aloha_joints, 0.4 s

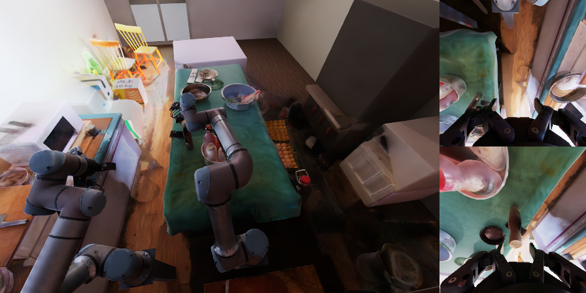R joints 100 -62 68 -126 -84 -9, 766 0 303, 47 19 -86, -37 93 0, 65. L joints 73 -126 112 -102 -82 -16, 371 368 399, 46 0 -89, -3 100 -1, 88. Camera -129 -112 1110, 62 -9 -78, -14 -99 0
[1.274, -2.197, 1.956, -1.779, -1.435, -0.283, 1.00, 1.753, -1.075, 1.192, -2.197, -1.473, -0.153, 0.74]

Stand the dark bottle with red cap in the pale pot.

[1.274, -2.197, 1.956, -1.779, -1.435, -0.283, 1.00, 1.756, -1.051, 1.201, -2.231, -1.475, -0.150, 0.74]
